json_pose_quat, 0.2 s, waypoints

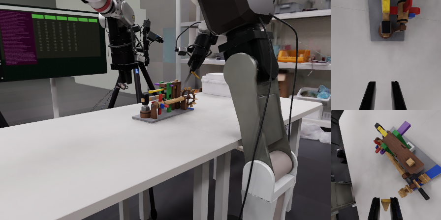R 262 -146 204, -20 64 -74, 73 -41 -55, 14. L 292 227 183, 2 -13 -99, -99 -12 0, 22. Camera -592 821 316, 72 -66 -24, -68 -74 0
{"right": {"position": [0.262, -0.146, 0.204], "rotation": [0.354, -0.837, -0.413, -0.053], "gripper": 0.014}, "left": {"position": [0.292, 0.227, 0.183], "rotation": [0.042, 0.748, -0.661, 0.048], "gripper": 0.022}}

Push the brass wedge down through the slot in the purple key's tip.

{"right": {"position": [0.265, -0.115, 0.212], "rotation": [0.387, -0.768, -0.491, -0.139], "gripper": 0.000}}
